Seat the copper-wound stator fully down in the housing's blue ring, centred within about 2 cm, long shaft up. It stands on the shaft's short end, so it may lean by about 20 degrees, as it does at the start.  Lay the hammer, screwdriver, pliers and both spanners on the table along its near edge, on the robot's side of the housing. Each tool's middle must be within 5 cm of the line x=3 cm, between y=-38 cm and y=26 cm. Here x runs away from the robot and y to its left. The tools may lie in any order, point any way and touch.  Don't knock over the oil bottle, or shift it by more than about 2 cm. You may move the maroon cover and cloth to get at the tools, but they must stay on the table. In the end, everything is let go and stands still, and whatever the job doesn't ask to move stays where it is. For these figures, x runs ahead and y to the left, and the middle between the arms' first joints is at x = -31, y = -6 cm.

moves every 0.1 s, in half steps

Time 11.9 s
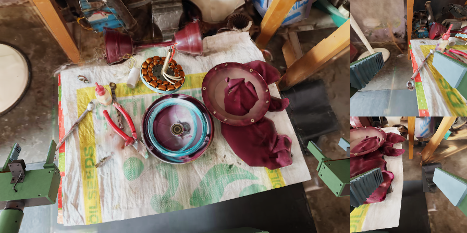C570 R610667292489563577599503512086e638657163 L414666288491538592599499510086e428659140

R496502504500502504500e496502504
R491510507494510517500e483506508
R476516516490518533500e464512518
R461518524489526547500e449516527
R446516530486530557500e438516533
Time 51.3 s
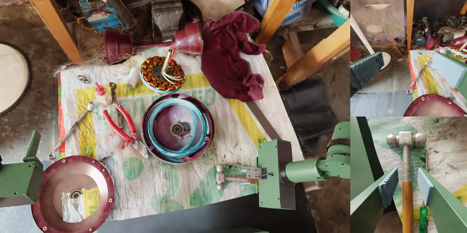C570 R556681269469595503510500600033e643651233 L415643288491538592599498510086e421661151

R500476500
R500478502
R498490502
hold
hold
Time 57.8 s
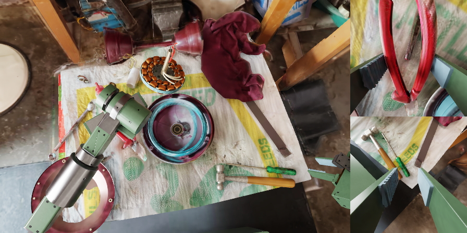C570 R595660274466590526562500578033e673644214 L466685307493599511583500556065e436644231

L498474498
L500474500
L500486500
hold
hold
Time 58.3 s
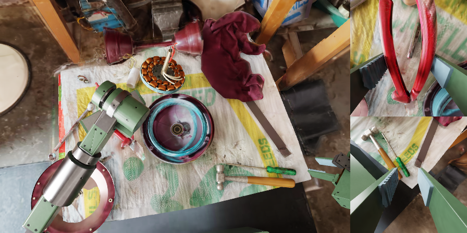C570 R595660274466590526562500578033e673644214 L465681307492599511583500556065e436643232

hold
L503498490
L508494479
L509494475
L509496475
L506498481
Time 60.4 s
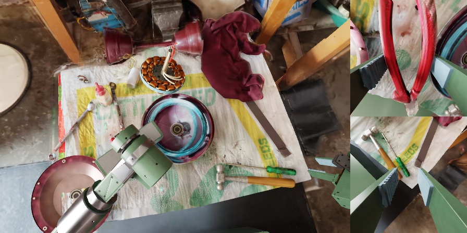C570 R595660274466590526562500578033e673644214 L478676284492599511579500561065e442650221

L518500486500494500490
L522500486500490500490
L526500485500490500490
L526502487500490500490
L524502486500490498490e506498503
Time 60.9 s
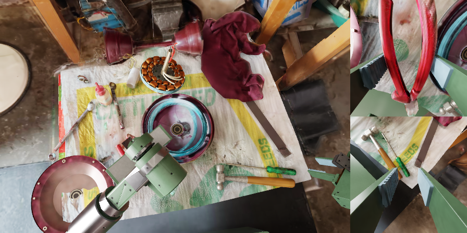C570 R595660274466590526562500578033e673644214 L483677280491599510573500568065e446650220

L524502486500490500490e502498504
L519500488500492500490
L521500488500490500490
L524502486500490500490
L526502487500490500490e510498501
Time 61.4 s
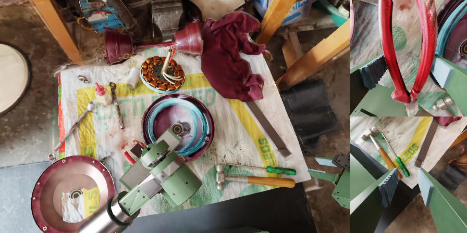C570 R595660274466590526562500578033e673644214 L489677277490599509566500575065e450650219

L524502484500490500490e508496503
L524500486500492500490
L524502486500490500490
L523502488500490500490
L524502486500492500490
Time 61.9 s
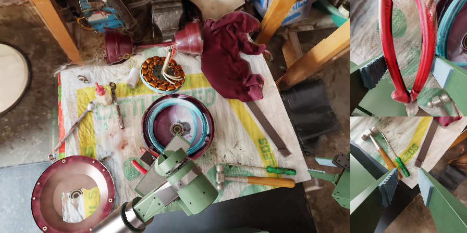C570 R595660274466590526562500578033e673644214 L495678273489599508559500581065e454650218

L524500486500490500490e510496501
L524500486500490500490e510496503
L524500486500490500490
L524502484500490500490
L524502486500490500490
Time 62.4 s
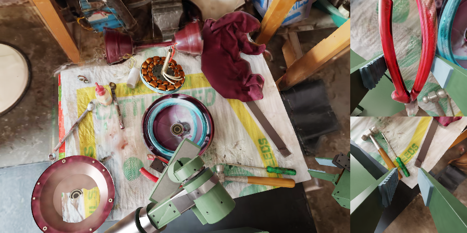C570 R595660274466590526562500578033e673644214 L502678270489599507550500587065e459649217

L521502488500490500490
L523502488500490500490
L524506486500490500490e510496501
L524506486500490500490e506496501
L521506488498490500490
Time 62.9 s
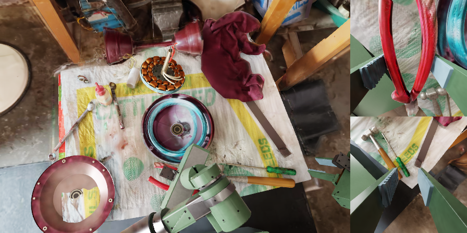C570 R595660274466590526562500578033e673644214 L507679266487599505541500591065e463649215

L519506490500490500490
L513510491
L507516495
L504516498
L504514498e489502505
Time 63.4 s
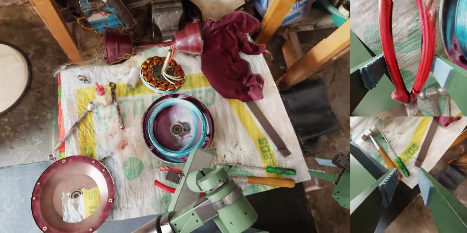C570 R595660274466590526562500578033e673644214 L511682264488599505538500593065e465649213

L504512496e489502505
L502510498
L502510498
L500510500
L500510500
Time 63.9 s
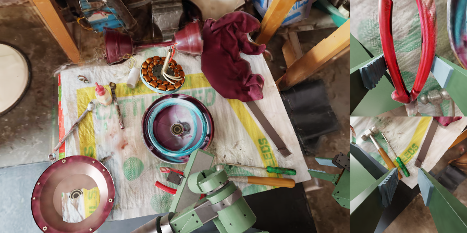C570 R595660274466590526562500578033e673644214 L511685264488599505538500593065e463649214

L500510500
L500508500
L500508500
L500508500
L500508500
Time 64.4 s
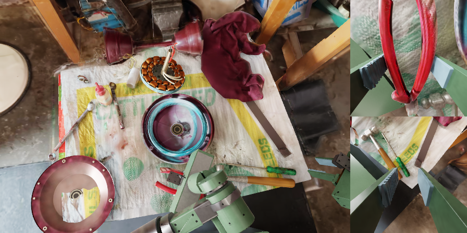C570 R595660274466590526562500578033e673644214 L511687264488599505538500593065e463650213

L500510500
L500510500
L500508500
L498506500
L500502500500498500516
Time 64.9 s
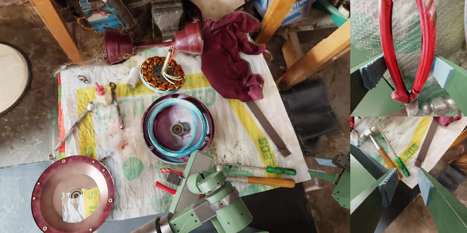C570 R595660274466590526562500578033e673644214 L511689264488599505538500593067e462650213

L500500500500500500516
L500500500500500500512
hold
hold
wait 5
L500488500
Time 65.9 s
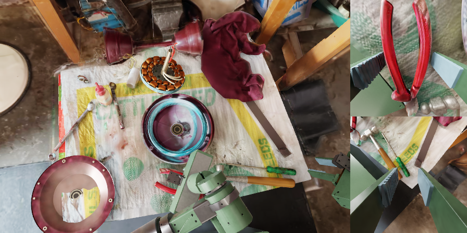C570 R595660274466590526562500578033e673644214 L511689264488599506537499593081e462650213

L500476500
L500472500
L500472500
L502480500
L494484503500504500500
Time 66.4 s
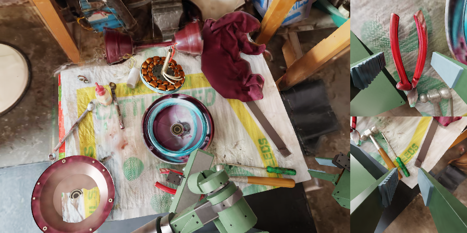C570 R595660274466590526562500578033e673644214 L511683264487599505538500593081e463649214

L483482504498508500500
L481480506498508500500
L481480506500508500500
L481480506500508500500
L481482506500506500500
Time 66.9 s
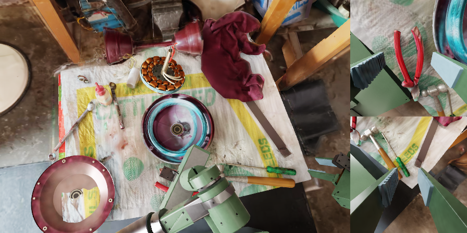C570 R595660274466590526562500578033e673644214 L506677265488599505544500590081e461649217

L479486506500508502460
L477490508500510502460e472496521
L475492507500510500471e468498521
L473490507500510502491
L473490507500510502500
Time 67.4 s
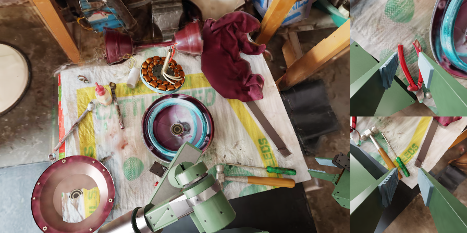C570 R595660274466590526562500578033e673644214 L500675267487599506552501585035e454648221

L475490507498512500500
L479492506498510500500
L479494508500508502500
L475494509500510502500
L475492509500510500500
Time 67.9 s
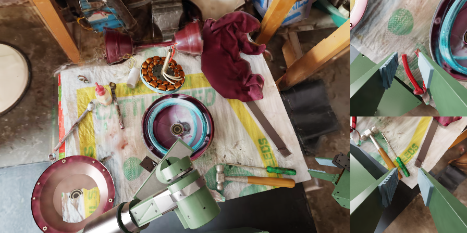C570 R595660274466590526562500578033e673644214 L494673269487599506561502580035e449648224

L475490509500510500500
L475490509500512502500e468492521
L475492509500512502500e468490521
L481494508500508500500
L483496510498508500500
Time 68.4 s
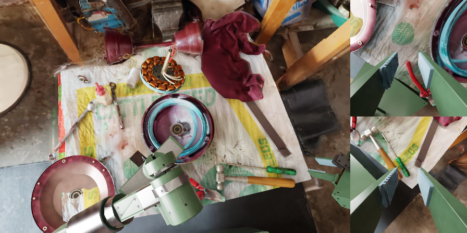C570 R595660274466590526562500578033e673644214 L488671271487599507568503573035e442646227

L478496514498510502500
L478496516500510502500
L478496516500512502500
L476494517500512500500
L480496516500510500500
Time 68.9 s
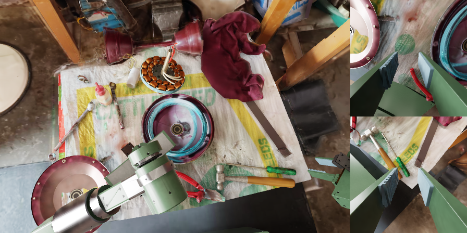C570 R595660274466590526562500578033e673644214 L482670275487599508575505566035e436644230

L482500516500508502500
L484500520500508502500e472484519
L483500524500508500500e470482521
L481500524500508500500
L483502522498508502500
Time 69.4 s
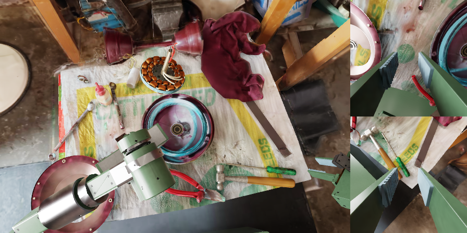C570 R595660274466590526562500578033e673644214 L477670281487599508580506559035e429641234

L483502522498508502500
L483500522500508500500
L490500515
L492502515500504500500
L492504521500508500500
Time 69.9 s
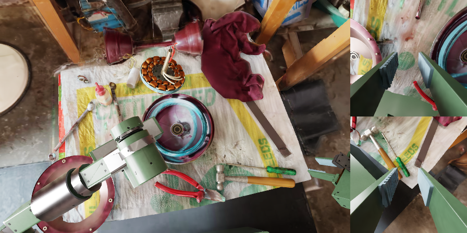C570 R595660274466590526562500578033e673644214 L474670286487599508584507554035e426639237

L491506525500508502500
L491506527500506502500
L491504527500506500500
L489504525500506500500
L491506525500506500500
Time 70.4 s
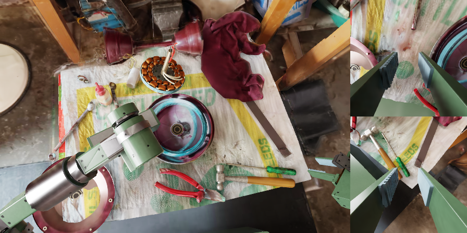C570 R595660274466590526562500578033e673644214 L472672293487599509587507549035e423636240

L494504517
L494502517500506500500
L493506523498508502500
L491506527500506502500
L493506527500506500500
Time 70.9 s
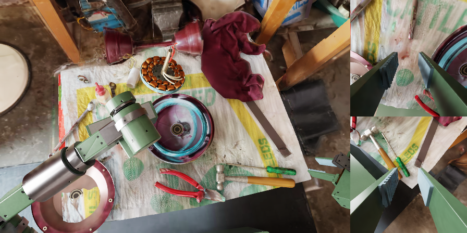C570 R595660274466590526562500578033e673644214 L470674299487599509590508543035e422633242

L493506525500506500500
L493504525500506500500
L491506525500506500500e508498503
L494504519e510504499
L494504517500504500500
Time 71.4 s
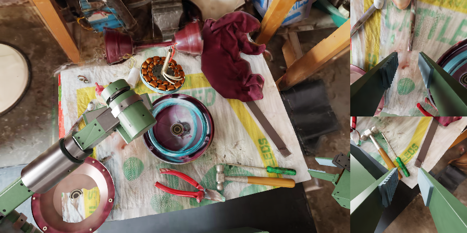C570 R595660274466590526562500578033e673644214 L468675305487599510592509539035e422632244

L496506522500508500500
L493506523498506502500
L494504521500504502500
L494504519500504500500e510500501
L496504518500504500500e510502499
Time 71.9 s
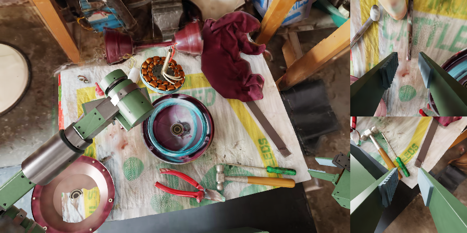C570 R595660274466590526562500578033e673644214 L466677311486599510593509535035e422630245

L498504514500504500500
L496502514
L496502514500504500500
L497502512
L497502508
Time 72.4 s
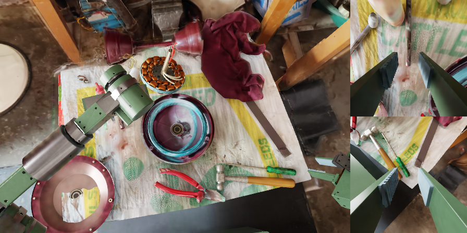C570 R595660274466590526562500578033e673644214 L465678314486599510594510532035e423629246

L499502506
L499502508500504500500
L499500508
L497500508e510502499
L497502510e510502499
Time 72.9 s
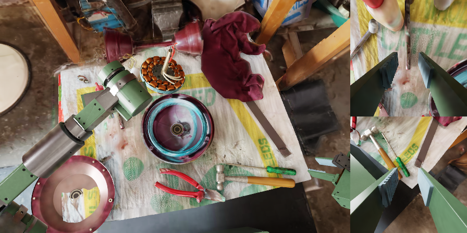C570 R595660274466590526562500578033e673644214 L464678316487599510595510530035e423628247

L499502510500502500500
L499502508
L499502508500504500500
L497500508
L497500508
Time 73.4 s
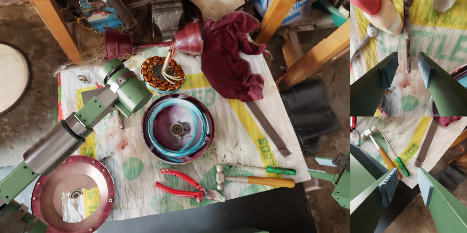C570 R595660274466590526562500578033e673644214 L464679318487599510595510528035e424628247

L499502508
L499500506
hold
hold
hold
L498512500
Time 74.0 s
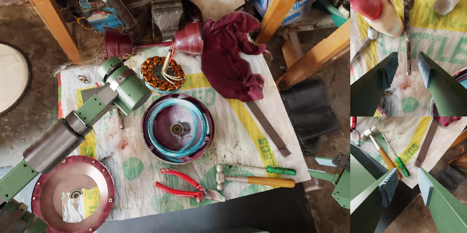C570 R595660274466590526562500578033e673644214 L464680319487599511596510528035e424627248

L496524500
L494526499
L496522500
L496522502
L496524502
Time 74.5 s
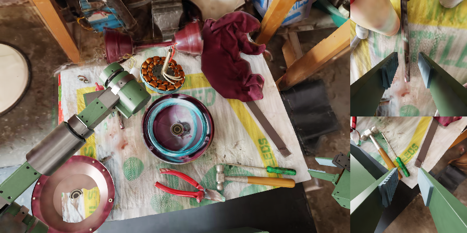C570 R595660274466590526562500578033e673644214 L463686320488599511596509528035e424629246

L496524502
L498518502
L500508500500500500465
L500502500500500500465
L500500500500500500482
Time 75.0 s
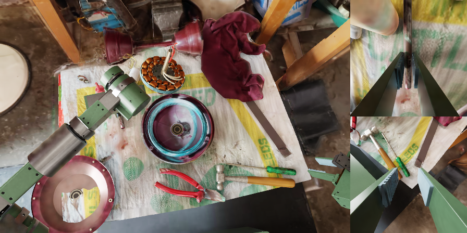C570 R595660274466590526562500578033e673644214 L463689320487599510596509528013e424630246

L500500500500500500489
L500500500500500500489
L500500500500500500489
L506490499
L512478497
L514476498
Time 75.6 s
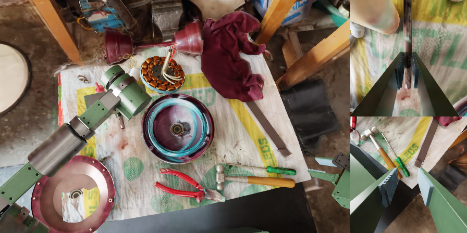C570 R595660274466590526562500578033e673644214 L464687319487599510596510528012e424629246

L512480499
L510480497
L512476497
L514476498
L510484499
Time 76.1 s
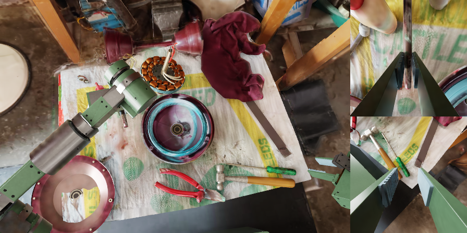C570 R595660274466590526562500578033e673644214 L467681319487599510596510528012e426628247

L504494500
hold
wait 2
L503498488500504500490
L507496477500508500490
L507496475500510500490
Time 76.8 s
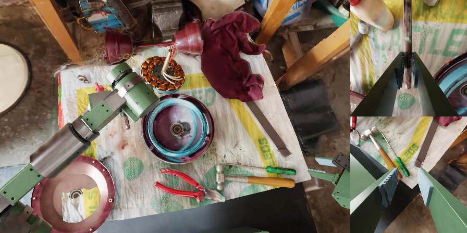C570 R595660274466590526562500578033e673644214 L469679316488599512597509524012e425629246

L505498474500510500490
L505498476500508500490
L505498474500508502490e506518485
L507496475500508502490e508520483
L507498473498508500490
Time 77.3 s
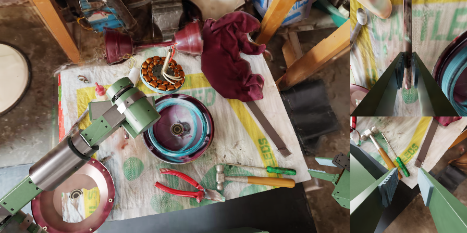C570 R595660274466590526562500578033e673644214 L470678309488599512598510516012e424633243

L507496473498508500490
L507496475500508500490
L507498475500510500490
L507498473500510500490
L507496475500508500490e506520481
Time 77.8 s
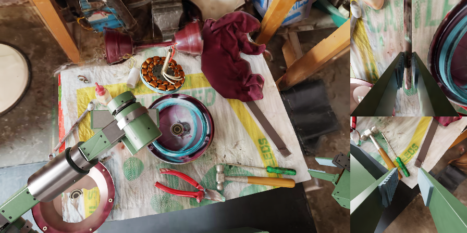C570 R595660274466590526562500578033e673644214 L472677302489599513599510508012e423635240

L507498475500508500490e510520479
L507500473500508500490
L507498473500508500490
L507498475500508500490
L507498475500510500490
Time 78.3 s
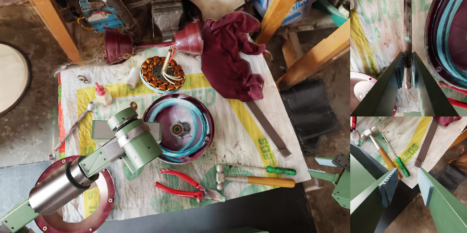C570 R595660274466590526562500578033e673644214 L475676295491599514600509499012e424639236

L505498472500510500490
L507498473500508500490e508518481
L507498475500508500490e512518479
L507500473
L507502473
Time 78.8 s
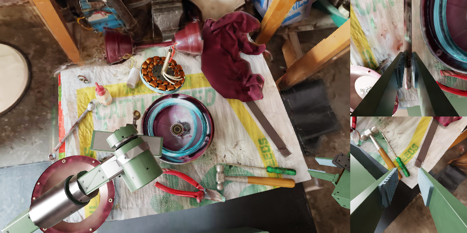C570 R595660274466590526562500578033e673644214 L476676288491599515599510493012e424643232

L507502473
L507500473
L507500473
L507502475
L507502475e517516478
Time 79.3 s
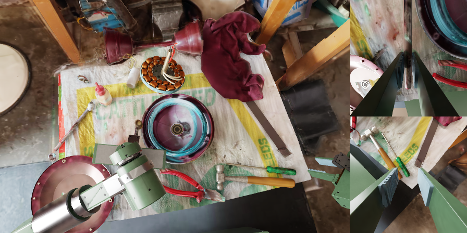C570 R595660274466590526562500578033e673644214 L478676281491599515599510493012e425646228

L507500473e519518476
L509502473
L507504473
L507502473
L507502473
